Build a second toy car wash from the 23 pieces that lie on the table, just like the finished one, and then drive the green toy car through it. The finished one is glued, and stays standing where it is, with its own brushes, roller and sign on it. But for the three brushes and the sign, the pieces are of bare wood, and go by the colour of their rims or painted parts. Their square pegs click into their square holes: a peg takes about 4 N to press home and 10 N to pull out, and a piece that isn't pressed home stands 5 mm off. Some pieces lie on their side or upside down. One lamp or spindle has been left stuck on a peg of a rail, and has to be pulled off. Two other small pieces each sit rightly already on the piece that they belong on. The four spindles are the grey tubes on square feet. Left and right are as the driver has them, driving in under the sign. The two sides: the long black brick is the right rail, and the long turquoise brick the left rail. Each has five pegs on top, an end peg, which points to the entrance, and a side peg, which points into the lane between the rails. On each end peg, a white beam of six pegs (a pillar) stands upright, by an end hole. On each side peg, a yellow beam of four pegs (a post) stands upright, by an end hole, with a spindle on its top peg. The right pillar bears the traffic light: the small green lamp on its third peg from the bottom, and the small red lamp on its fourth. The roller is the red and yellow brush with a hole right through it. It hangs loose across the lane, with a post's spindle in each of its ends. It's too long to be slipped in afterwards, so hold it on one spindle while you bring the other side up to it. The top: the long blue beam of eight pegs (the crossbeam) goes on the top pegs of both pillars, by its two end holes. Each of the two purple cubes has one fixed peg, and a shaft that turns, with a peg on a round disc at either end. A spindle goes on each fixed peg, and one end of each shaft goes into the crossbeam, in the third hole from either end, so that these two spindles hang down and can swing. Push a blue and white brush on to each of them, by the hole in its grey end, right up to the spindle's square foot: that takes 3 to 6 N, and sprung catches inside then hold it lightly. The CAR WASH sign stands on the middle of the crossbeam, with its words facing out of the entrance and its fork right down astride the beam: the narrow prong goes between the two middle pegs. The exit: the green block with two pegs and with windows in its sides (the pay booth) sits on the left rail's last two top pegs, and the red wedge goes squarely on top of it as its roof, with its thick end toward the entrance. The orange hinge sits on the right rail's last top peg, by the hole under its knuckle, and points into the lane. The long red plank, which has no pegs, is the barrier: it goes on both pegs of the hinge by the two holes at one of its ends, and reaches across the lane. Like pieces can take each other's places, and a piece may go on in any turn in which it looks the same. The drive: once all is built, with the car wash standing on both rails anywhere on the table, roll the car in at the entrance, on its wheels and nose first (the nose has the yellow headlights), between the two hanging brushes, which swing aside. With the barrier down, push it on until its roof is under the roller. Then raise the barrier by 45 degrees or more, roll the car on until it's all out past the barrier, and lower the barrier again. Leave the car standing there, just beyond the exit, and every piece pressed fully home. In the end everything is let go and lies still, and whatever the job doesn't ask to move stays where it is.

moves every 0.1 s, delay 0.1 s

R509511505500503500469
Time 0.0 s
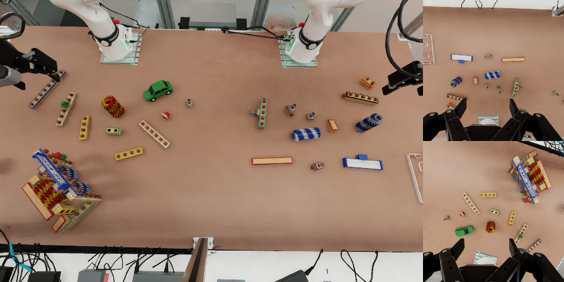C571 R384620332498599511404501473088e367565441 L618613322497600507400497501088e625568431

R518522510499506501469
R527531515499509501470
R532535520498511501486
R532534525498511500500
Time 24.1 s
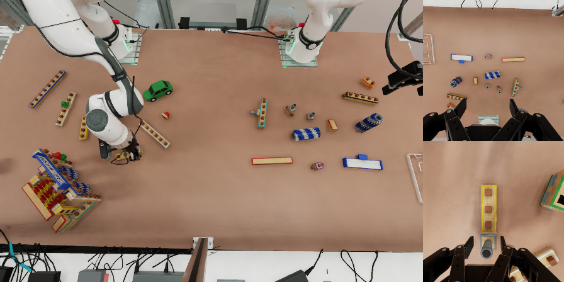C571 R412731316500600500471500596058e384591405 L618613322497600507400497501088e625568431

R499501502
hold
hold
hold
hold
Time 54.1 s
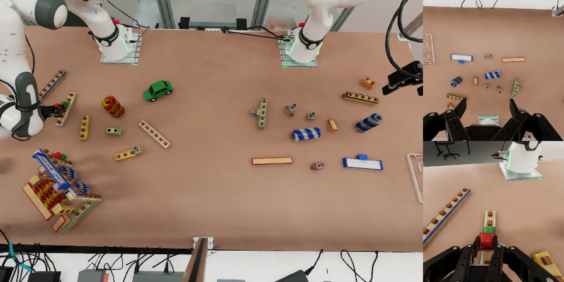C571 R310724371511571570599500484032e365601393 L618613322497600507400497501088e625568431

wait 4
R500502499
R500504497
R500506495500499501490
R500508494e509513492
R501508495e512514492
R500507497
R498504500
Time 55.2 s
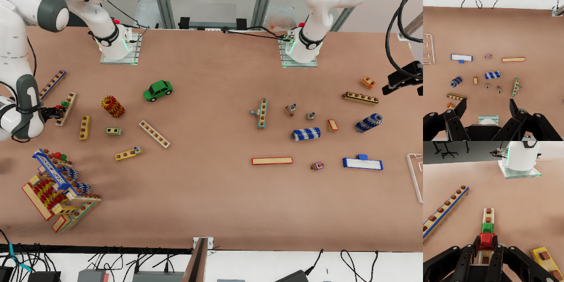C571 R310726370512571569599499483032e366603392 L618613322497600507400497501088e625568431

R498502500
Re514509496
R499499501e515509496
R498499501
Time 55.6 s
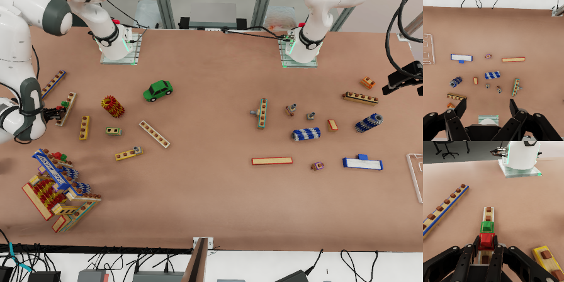C571 R310727370512571569599499483032e368605391 L618613322497600507400497501088e625568431

R499500501
R500501501
hold
R499501502e509507497
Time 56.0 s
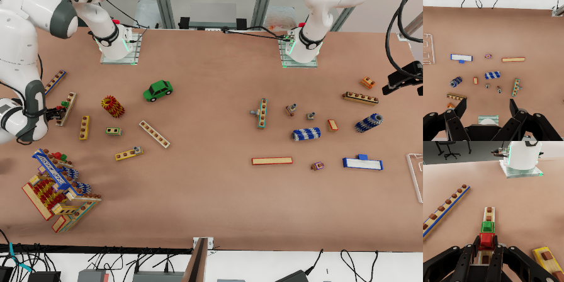C571 R310727370510571570599501485032e371607391 L618613322497600507400497501088e625568431

R498501502e508507497
R498500502
R500501502
R501502501
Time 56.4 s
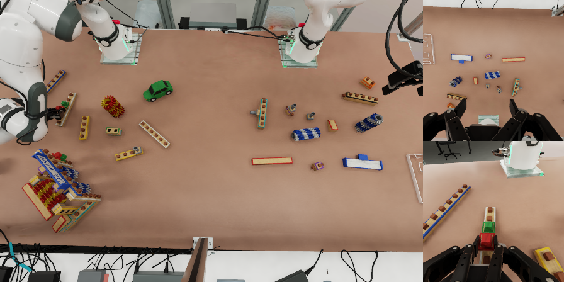C571 R310727370510571570599501485032e373608390 L618613322497600507400497501088e625568431

R502502501
Re505505498
Re506505498
R500501501
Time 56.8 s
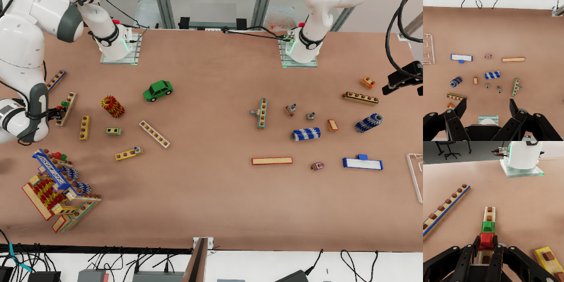C571 R310728370510571570599501485032e373609390 L618613322497600507400497501088e625568431

R500502502
R500502501
hold
R499501501
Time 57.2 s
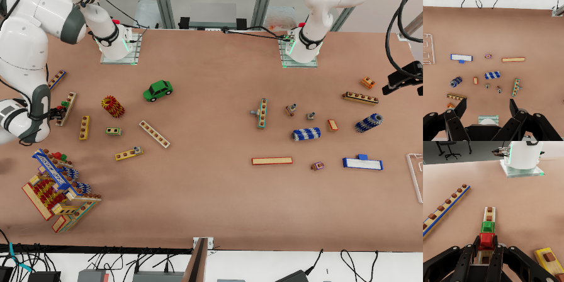C571 R310728370510570570599501485032e375610390 L618613322497600507400497501088e625568431

hold
Re504505498
R500501501e505506498
hold
R500502502
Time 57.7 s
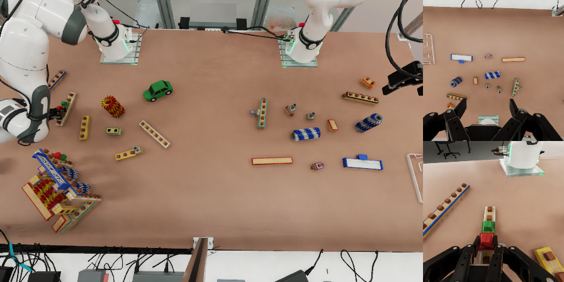C571 R310728370510571570599501485032e375611389 L618613322497600507400497501088e625568431

R501502501
R501502501
hold
hold
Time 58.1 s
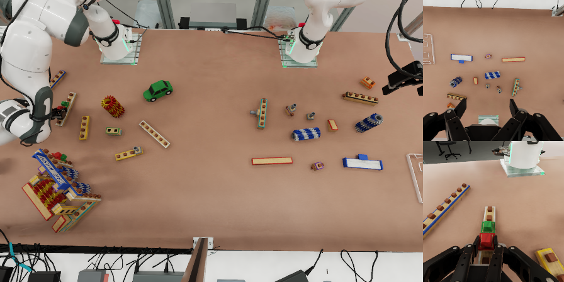C571 R310729371510571570599501485032e376612389 L618613322497600507400497501088e625568431

R500501500
R500502500
R500504500
R500504500e503507497
R499504499e503507498
R499503499
hold
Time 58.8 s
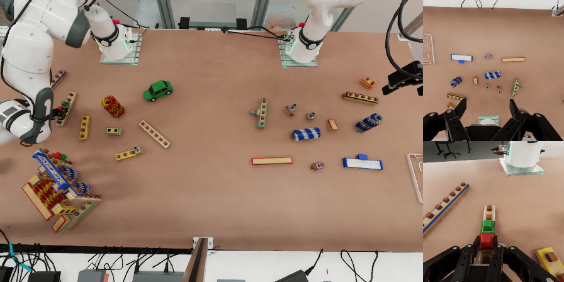C571 R310730371510571570599501485032e377613389 L618613322497600507400497501088e625568431

hold
hold
hold
hold
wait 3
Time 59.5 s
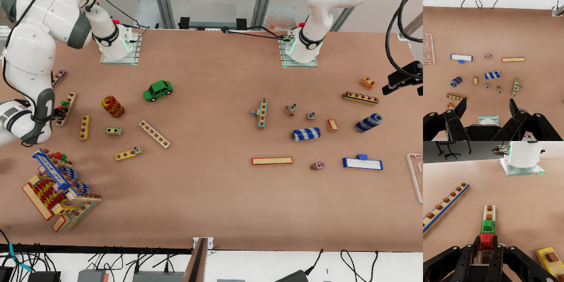C571 R310730371510571570599501485032e377614388 L618613322497600507400497501088e625568431

R500504499
R500507499
R500510499
R500512499
R500514499
R500516499498500500490
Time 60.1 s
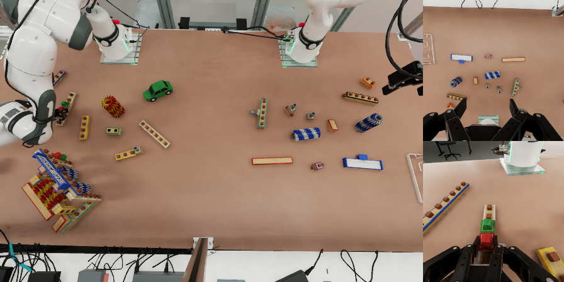C571 R310731370510570570599501485032e377615388 L618613322497600507400497501088e625568431

R500516500
R500515500
R500515500
R500515500
R500515499
R500515499
R500515499
R500515499
R500511500
R499508500
R499504500499500500490
R499500500
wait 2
R499500500499500500526
R499500501499500500526
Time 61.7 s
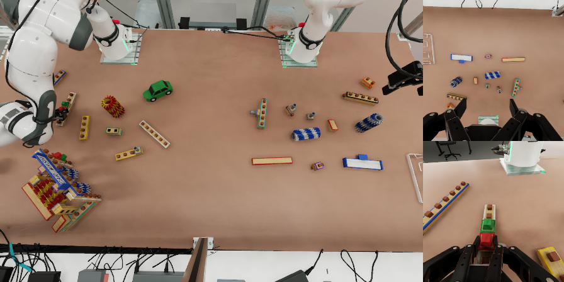C571 R310731370510570570599501485032e378615388 L618613322497600507400497501088e625568431

R499500500499500500526
R500500501499500500519
R500500501500501500505
R501500502
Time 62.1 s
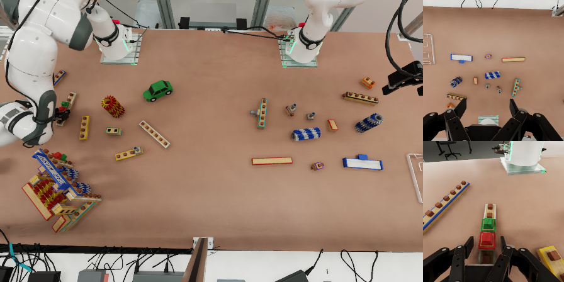C571 R310731370510571570599501485058e377615388 L618613322497600507400497501088e625568431

R501499502
R501499502
R502499501
R502499501
R502499501
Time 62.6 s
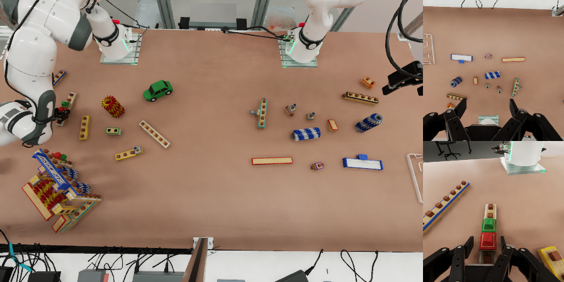C571 R310732371510570570599501485058e377615388 L618613322497600507400497501088e625568431

R502499501
R502498500
R501498500
R501498500
R501498500
R501498500
R501498500
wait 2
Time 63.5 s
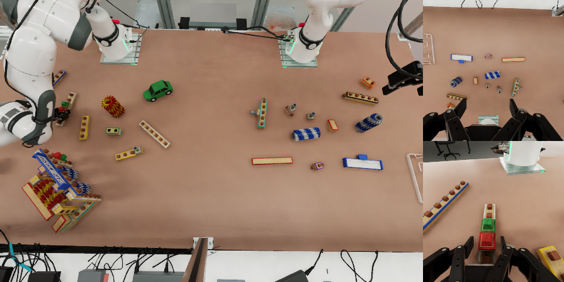C571 R310731370510571570599501484058e377615388 L618613322497600507400497501088e625568431

hold
hold
hold
hold
hold
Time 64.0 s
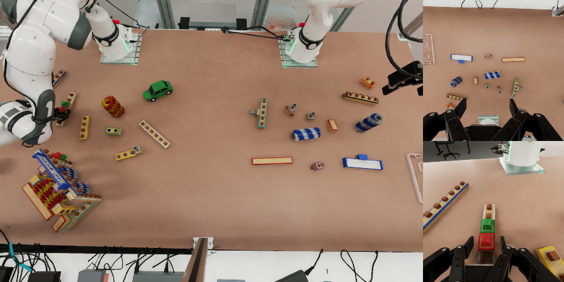C571 R310731371511571570599501484058e377614388 L618613322497600507400497501088e625568431

hold
hold
R499493493 L509510506500496501469
R498486486 L519520511501493502469
R497479479 L527530517501489503470
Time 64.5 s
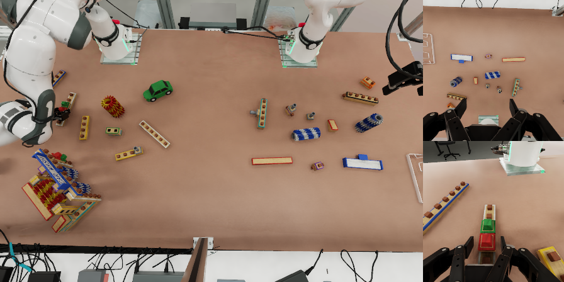C571 R310731370510571570599501484058e377614388 L620614322498600508400498499071e626568432

R497481480 L523527517500490503486
R497481486495500500500 L521528521500489504500
R497482495490500501500 L520528524499488505500
R499482502487500502500 L521531525499487506500
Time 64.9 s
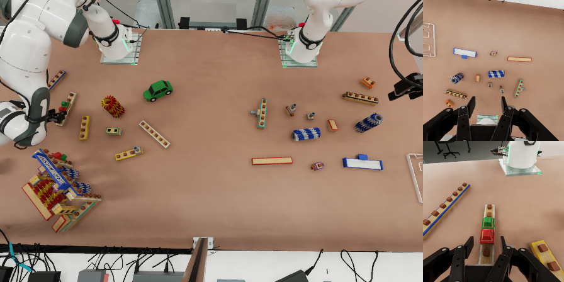C571 R309725365510574567599501484058e376609390 L630623326495599510401496489057e627566437

R502485505488499502500 L516526522499489505500
R508488512487499501500 L517527522499489505500
R510491517485498501500 L518529522499488505500
R509493521483498501500 L521532523500487505500
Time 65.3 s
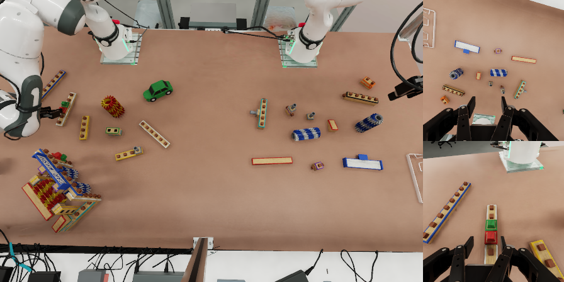C571 R308721367508580559599502483058e378601395 L636630331491599510402494480057e628565441

R509494518486498500500 L516526520499489504500
R510495519485499500500 L517527520499489505500
R509496517483499500500 L517527520499488505500
R507496518481499501500 L520531522500486505500
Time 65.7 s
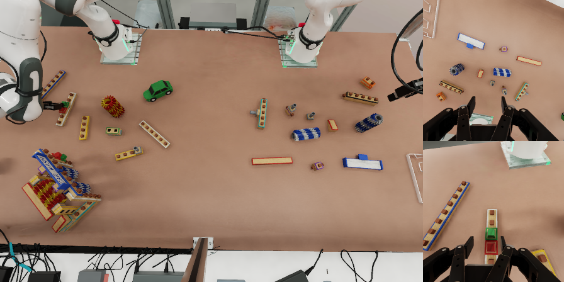C571 R309720374506587549599503484058e382592403 L644638335488599511405491471057e629564444

R507496515484499500500 L515525519499489504500
R509496515483500500500 L516526519500488504500
R509497514482500500500e506471537 L517526519500488504500
R508497515480499501500e504470540 L520530521500487505500
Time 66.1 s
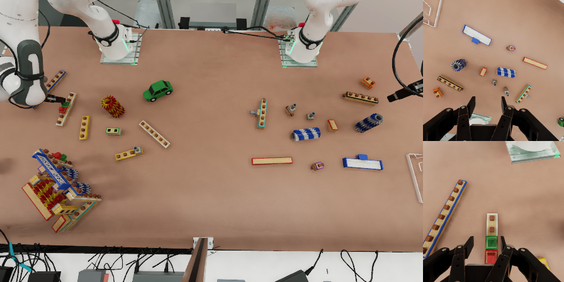C571 R310720380504593537599502483058e384583412 L651647340484598512408490461057e631564446

R506497512484499500500 L515524517499489504500
R507497512484499500500 L516525518499488504500
R507497511482499501500 L517526518500488504500
R505496512480499502500 L520529520500487504500
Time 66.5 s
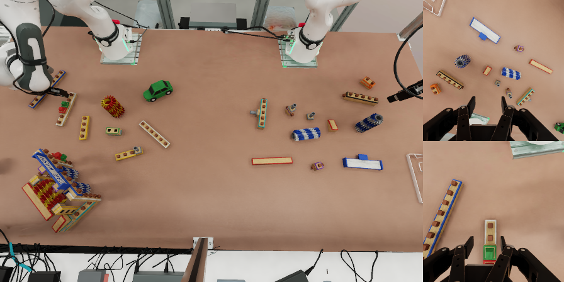C571 R312721387502597525599502484058e384577421 L659655345481597512413489452057e632564447

R505495509483499501500 L515523516499489504500
R506499507484500500500 L516525516500488504500
R503502503483500500500 L517527516500488504500
R499504502482500502500 L521532517501487504500
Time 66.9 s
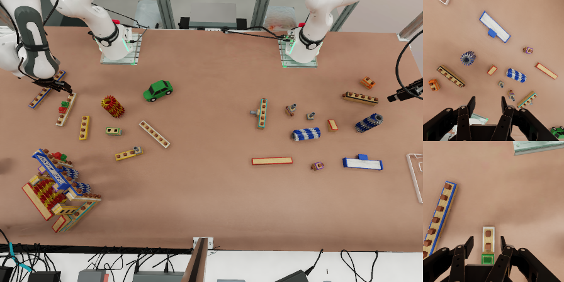C571 R315722393501599513599501484058e381571430 L666662351477597512418487444057e633564447

R496502499485499502500 L516527513501489504500
R496504496489500501500 L518529512501488504500
R494505491492500501500 L519531511502488504500
R491506487494500501500e479500494 L523535513502487504500
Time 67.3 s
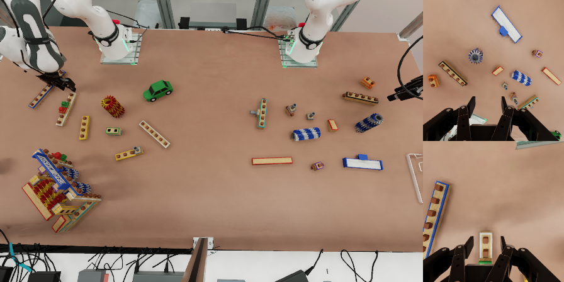C571 R317725396501600504599499484058e375568434 L672669356473596512424487436057e635565446

R488504488495500502500e487502492 L518529510501489503500
R486500489495500502500 L519530511502489503500
R484495488495500502500 L520530511502488503500
R485493487495500502500 L523533513502487504500
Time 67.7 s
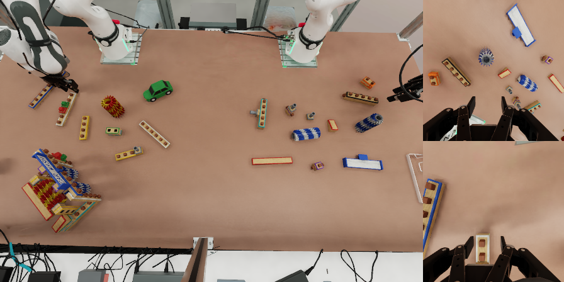C571 R318728396502600504599499485058e371568433 L680677360470595513431488429057e638566442

R485493486495501502500 L519528510501489503500
R485493487495501502500 L520530511502489503500
R487494489496500501500 L521531511502489503500
R491496493e505502496 L524534513503488504500
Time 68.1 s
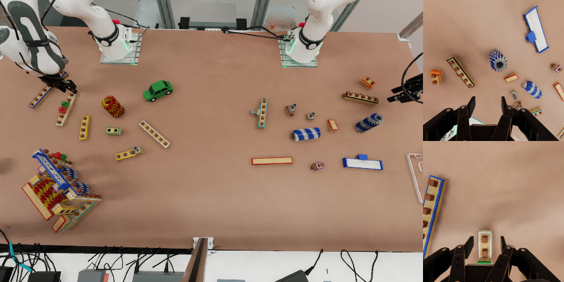C571 R315726393500600501599500484058e371568433 L687685365466593513439489422057e642567438

R496498497e507502496 L519528510502490503500
L522529510502490503500
R500500503 L524530509502490503500
R500501503 L528532510503488504500
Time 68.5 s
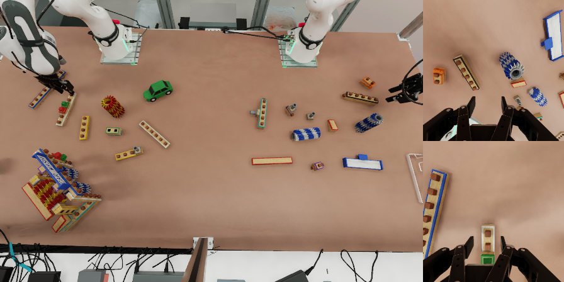C571 R314726392501600498599499484058e370568433 L693693370463592513447491416057e646570434

R500500503 L524527506502491503500
R499500503 L526528507503490503500
R498500502 L527530508503490503500
R498500502 L531532510503489503500
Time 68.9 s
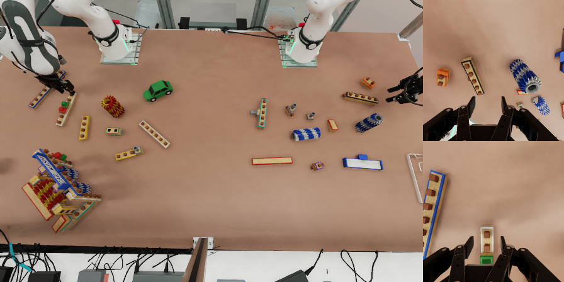C571 R314726392502600499599498484058e371568433 L700701375459590513456493411057e651573429

Re513504494 L526526508502491503500
Re512504494 L528525509503491503500
L529524510503491503500
L530523511503491504500
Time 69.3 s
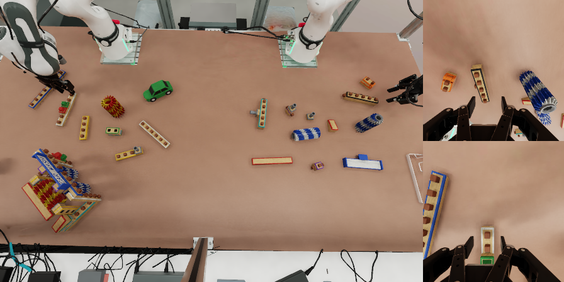C571 R314726392500600500599499484058e373569432 L708709379457589513464496407057e657578424

L525519510503492504500
L519518509503492504500
L514517507502493504500
L510515505502494504500
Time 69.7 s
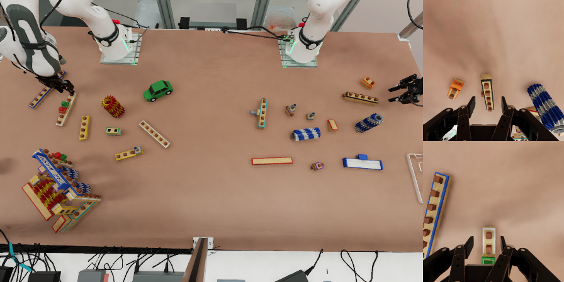C571 R314726393500600500599501485058e375570431 L716714383455588513471499404057e662583421

L508513504502494504500
Re503501499 L505509502501495503500
Re503501499 L501508500501496502500
L497508499500497502500
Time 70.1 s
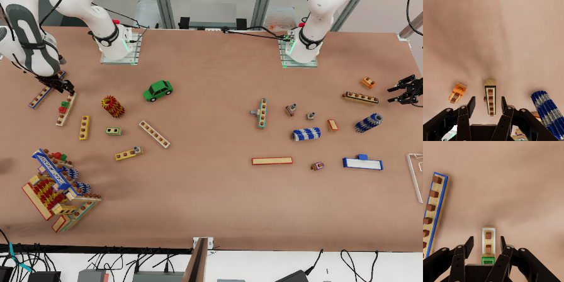C571 R314726393501600499599499484058e375570431 L718718385453587513473501404057e665586419

L495508499500497502500
L494509499500497502500
L493511499
L494509499
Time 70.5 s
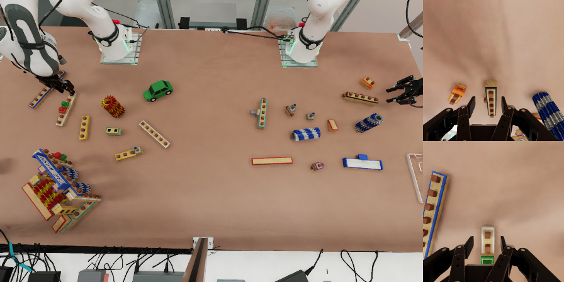C571 R314726392501600499599499484058e375570431 L717719385452587514474501403057e665587418

L495507498
L496505497
L496504497
L497504498
